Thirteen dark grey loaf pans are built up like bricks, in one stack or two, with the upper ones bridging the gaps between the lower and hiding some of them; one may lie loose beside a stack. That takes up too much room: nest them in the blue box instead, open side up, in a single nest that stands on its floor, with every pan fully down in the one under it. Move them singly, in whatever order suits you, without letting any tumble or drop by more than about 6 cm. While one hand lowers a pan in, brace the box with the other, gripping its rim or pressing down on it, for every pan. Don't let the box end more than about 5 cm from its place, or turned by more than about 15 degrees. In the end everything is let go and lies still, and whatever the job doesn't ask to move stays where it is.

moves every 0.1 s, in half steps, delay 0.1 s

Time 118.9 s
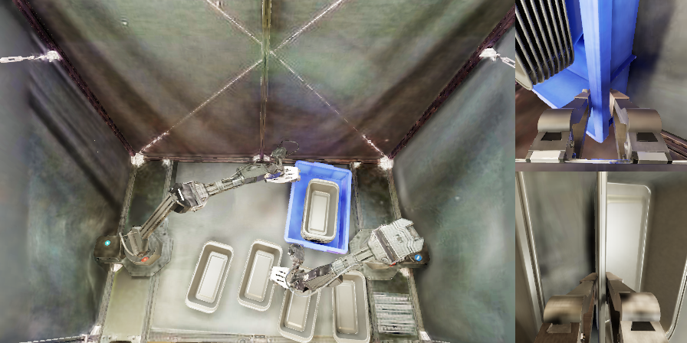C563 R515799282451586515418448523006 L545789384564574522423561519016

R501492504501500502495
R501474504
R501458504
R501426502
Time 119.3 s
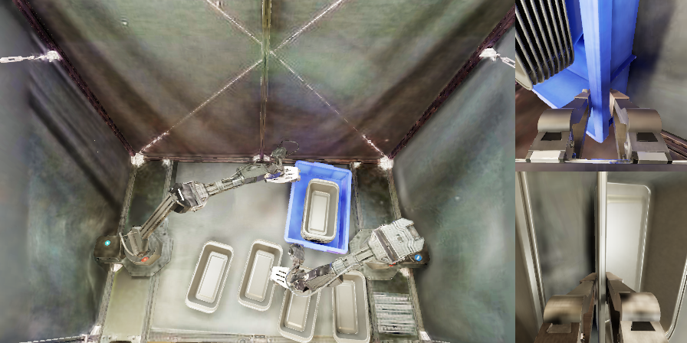C563 R515798282451586515417449523006 L545789384564574522423561519016

R496398499
R491426499
R494472500
R496492501
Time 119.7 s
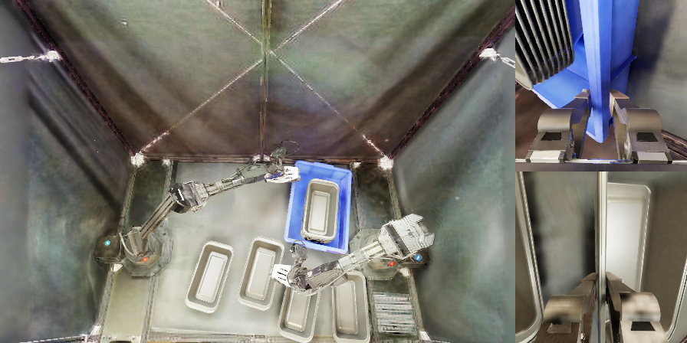C563 R515788282451586515417449523006 L545789384564574522423561519016

R496494501
R497494503
R497494503
R497494503
R497494503
R496494501
R497494503
R499496503
R499496503
R497492503
R497494503
R499494503
R498494501
R499494503
R498494501
R498494501
R498494501
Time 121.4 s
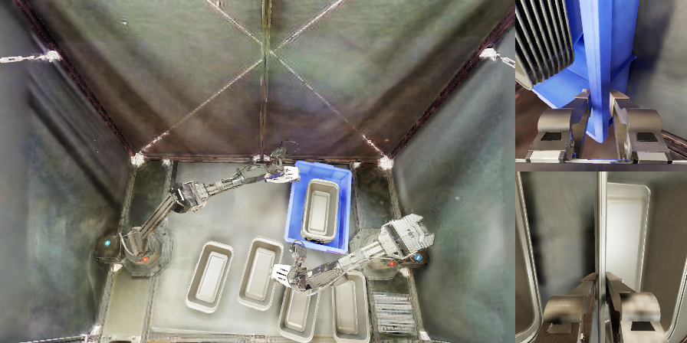C563 R515788282450586515418448523006 L545789384564574522423561519016

R499494503
R498494501
R498494501
R498496501
R498494501
R504466511
R508438520
R516406545
R522388564
R535390585498500501495
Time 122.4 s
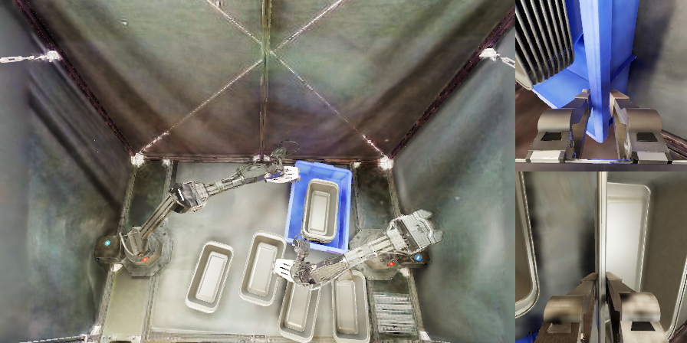C563 R518775289451586515417449522006 L545789384564574522423561519016

R546398599
R558410605496496499495
R570422608496492499495
R583436606495492497495
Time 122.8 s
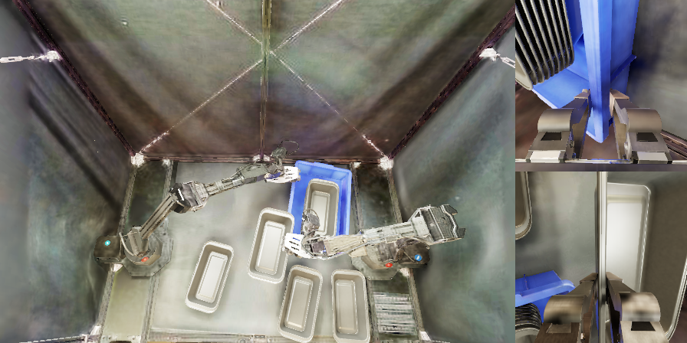C563 R527758308450586513416449518006 L545789384564574522423561519016

R593448603496492495495
R606464592494496495495
R615472587492500496495
R619494572493502498495
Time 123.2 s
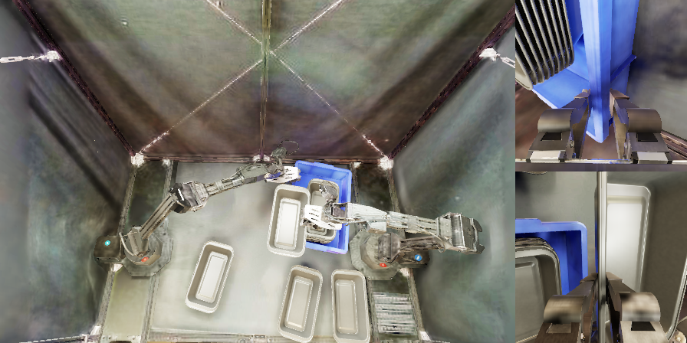C563 R546749326451587510415450515006 L545789384564574522423561519016

R618510562493502498495
R607536546493502498495
R599554540491502499495
R582578535492502500495
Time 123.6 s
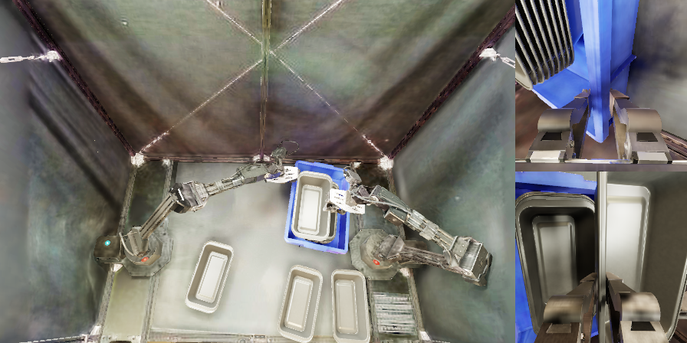C563 R567752337452587510414451515006 L545789384564574522423561519016

R571592534492502502495
R546594521492502502495
R526592515493502504495
R506580505493500504495
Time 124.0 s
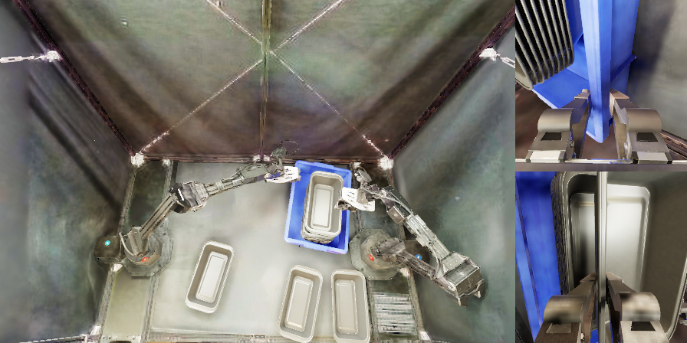C563 R577767342452587509414451515006 L545789384564574522423561519016

R498570501494500502495
R495546497494502502495
R492524496
R494512495
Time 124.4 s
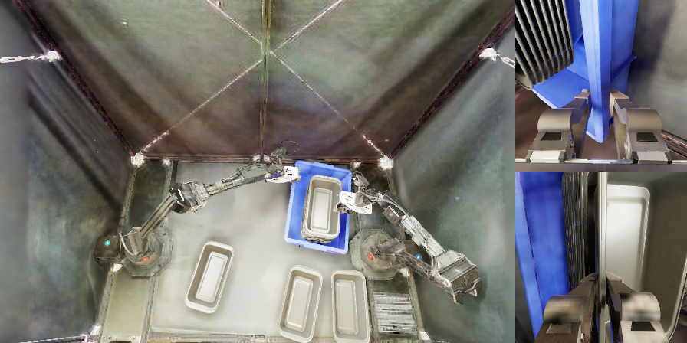C563 R578774342451587509415450517006 L545789384564574522423561519016

R494510495
R493508498
R492508496
R493508498
R495508497
R495508497
R494508495
R492508496
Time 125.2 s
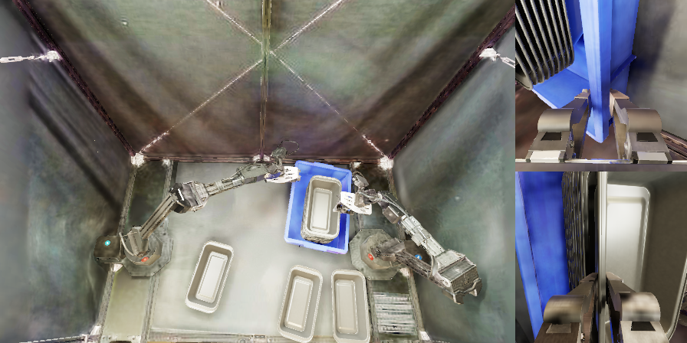C563 R578774342451587509415450517006 L545789384564574522423561519016

R494508495
R495508497
R494508495
R492506496
R494508495
R495508497
R505492494494498502537
R512476492494498502537
R499460503496500501527
R478452509498500501508
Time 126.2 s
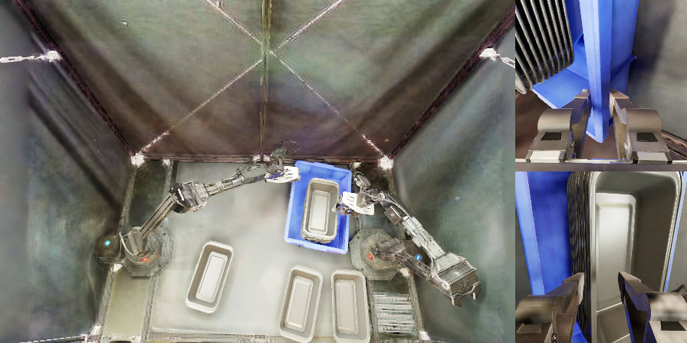C563 R580772341451587508415451517037 L545789384564574522423561519016

R440446510
R414444508
R385456494
R369468484500498500500
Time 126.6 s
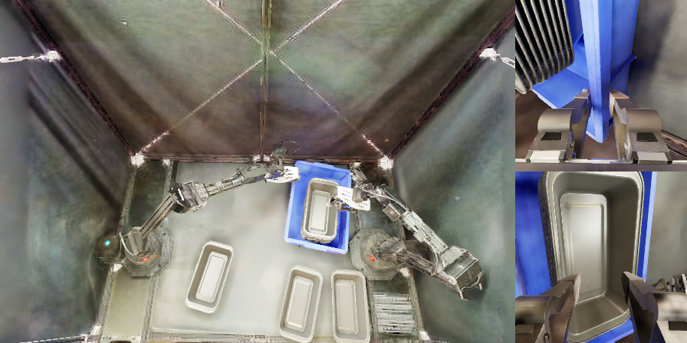C563 R568762342452587508415451519042 L545789384564574522423561519016

R357490465
R355508451504494499500
R358524435504492501500
R363534425503492501500
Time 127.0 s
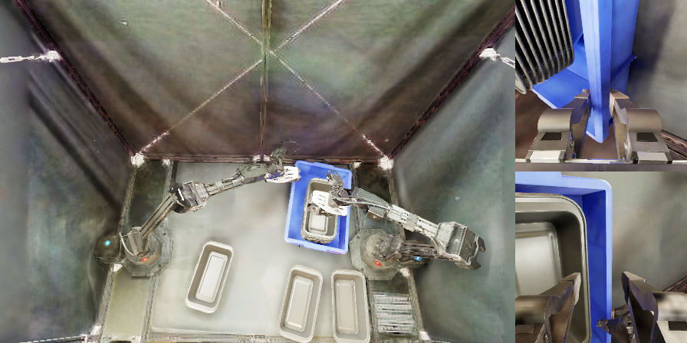C563 R547761336452587509415451518042 L545789384564574522423561519016

R367538418503494501500
R372542412
R376542405504498501500
R379542402503502503500
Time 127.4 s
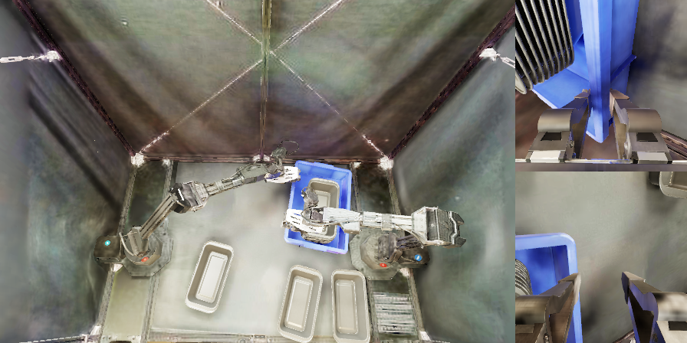C563 R523769320452587510415451518042 L545789384564574522423561519016

R380538397503502503500
R382538399503504503500
R382538399503504503500
R382534397503504503500
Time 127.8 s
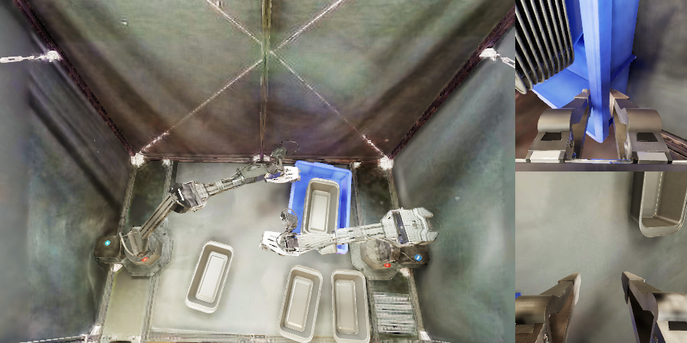C563 R503776303451586513417449522042 L545789384564574522423561519016

R382536397
R382536399
R389540413
R395544426501500502500
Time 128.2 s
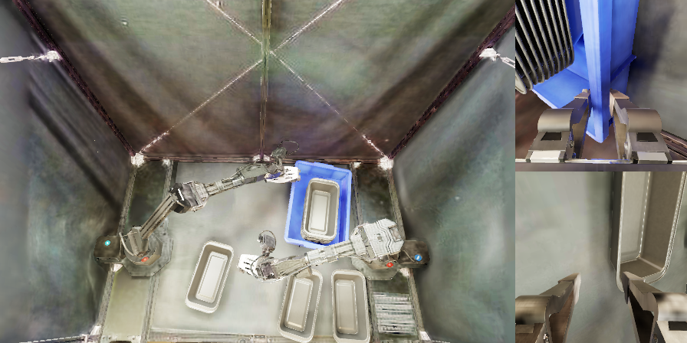C563 R483784286451586515417449522042 L545789384564574522423561519016

R414554454
R428560477
R448554493
R459544502
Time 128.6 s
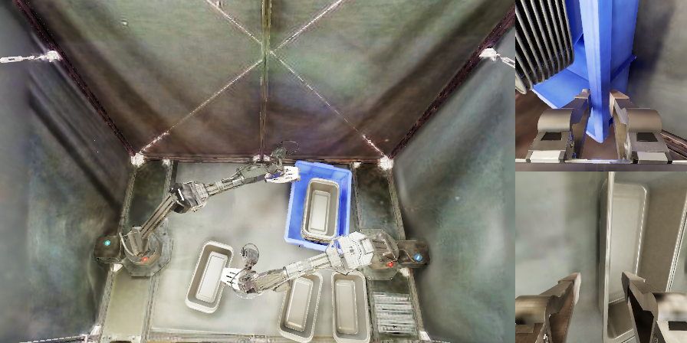C563 R471794280451586515417449522042 L545789384564574522423561519016

R473522506
R483504505
R490492501
R492488500
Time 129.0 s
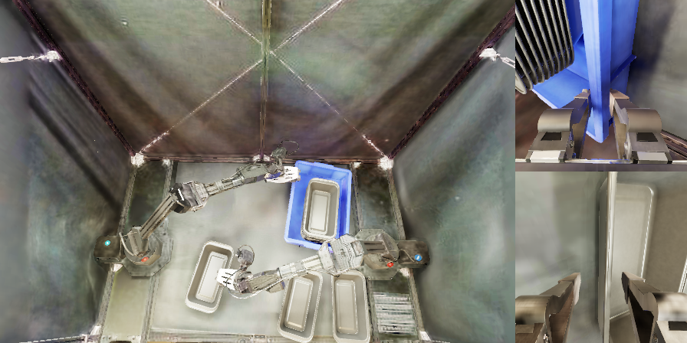C563 R467799281451586515417449522042 L545789384564574522423561519016

R494490500
R495490497
R493490498
R496492499
R496492499
R494492500
R494492500
R496492499
R496492499
R496492499
R496492501
R496490499
R496490499499500503460
R496492501499500503460
R496492501499500503472
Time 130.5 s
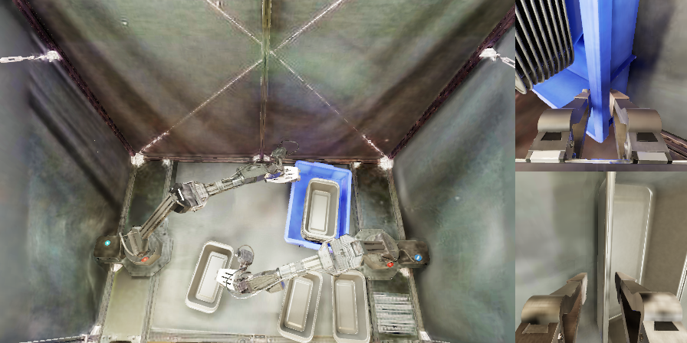C563 R467799281451586515417448522008 L545789384564574522423561519016

R496490501499500503493
R498492501499500503494
R498492501499500503494
R499492498501500502494
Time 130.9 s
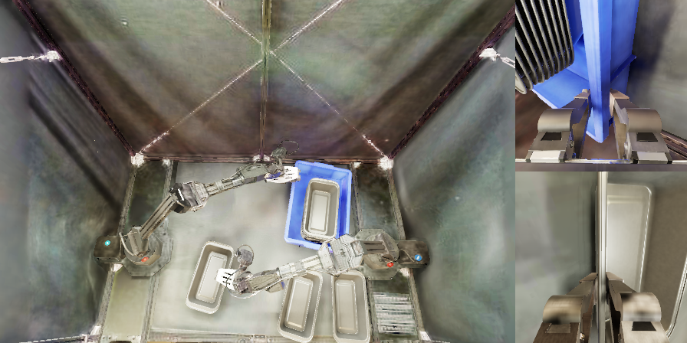C563 R467799281450585515417448522007 L545789384564574522423561519016

R501476502
R500456500
R497420499
R495386497
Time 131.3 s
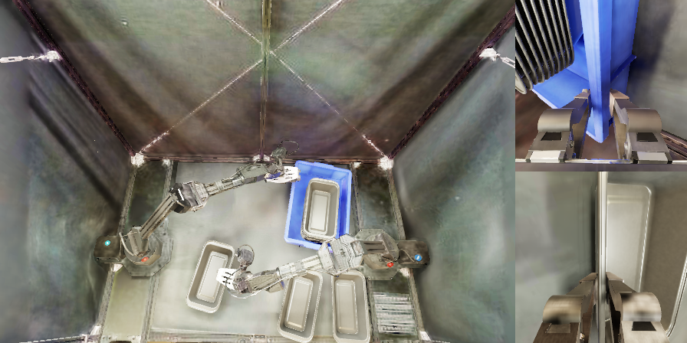C563 R468798282453587516416450522007 L545789384564574522423561519016

R492408494498498507494
R490444495497498509494
R492468494496498508494
R492472496498498507494
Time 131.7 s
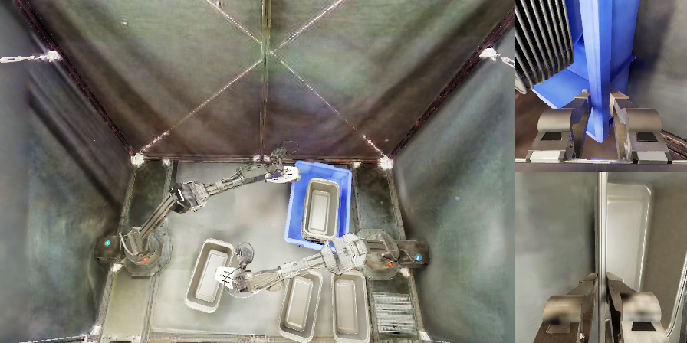C563 R467790281452586515417450523007 L545789384564574522423561519016

R497474497
R496472499
R495474497
R496472499
R496472499
R496472499
R496474499
R497474497
R495474497
R497474497
R496472499
R496474499
R517458515
R540440527
R573428553
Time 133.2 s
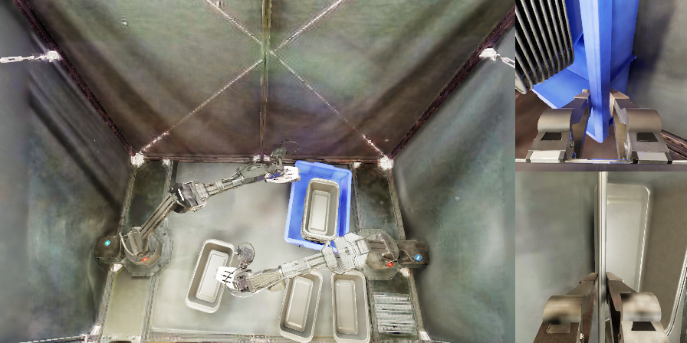C563 R470789283452586515416450522007 L545789384564574522423561519016

R599426568499500504494
R616430577499498503494
R625438578499496503494
R630440574499490503494
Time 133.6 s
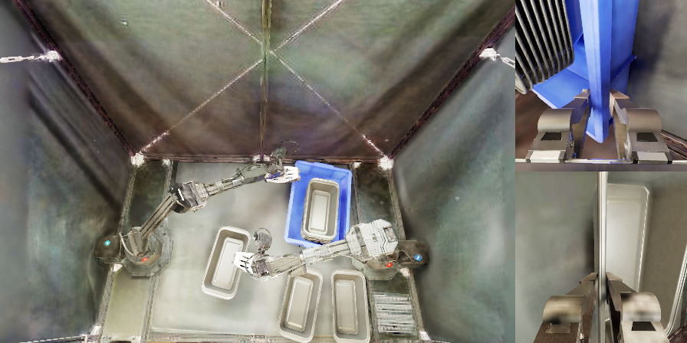C563 R489778295452586514416450521007 L545789384564574522423561519016

R631440570499486503494
R630440568498484501494
R629440564498484501494
R629438562497486499494
